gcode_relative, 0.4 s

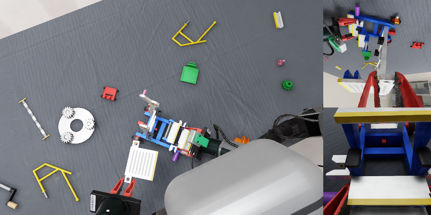R 265 -44 48, 64 59 -49, 67 -74 -1, 72. L 216 163 310, 39 -37 -84, 60 80 -7, 16. Camera 217 68 923, 21 -10 -97, -44 -90 0

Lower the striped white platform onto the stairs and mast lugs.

T1 G91 G1 X0.0 Y0.0 Z0.0 A0.0 B0.0 C0.0 S31.2
T2 G91 G1 X5.1 Y-20.0 Z5.1 A0.3 B-0.3 C-1.1 S0.0
